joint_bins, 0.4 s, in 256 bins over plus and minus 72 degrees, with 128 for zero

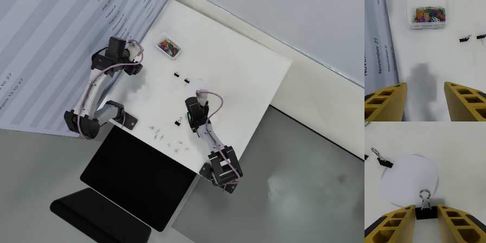R joints 54 100 50 -3 24 25, 291 -18 54, 65 22 -72, 35 -93 3, 28. L joints 12 61 59 -59 10 17, 252 334 188, 48 -7 -87, -14 -99 0, 49. Camera 16 -75 1213, 11 7 -99, 53 -85 0

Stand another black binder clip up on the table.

130 160 127 177 155 121 63 128 128 128 128 128 128 134
